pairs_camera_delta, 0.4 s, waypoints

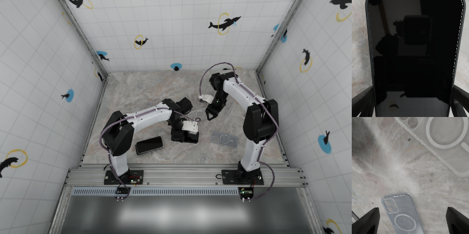R 201 -10 854, -13 64 76, 57 -58 59, 67. L 36 100 841, 28 61 74, -15 79 -60, 74. Camera 852, -4 -49 -87

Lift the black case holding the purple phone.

R: rotation rx=+0.0 ry=+0.1 rz=+0.1 grip=-1 | L: position x=-20 y=-7 z=-26 rotation rx=-9.4 ry=-9.6 rz=-18.1 grip=-40
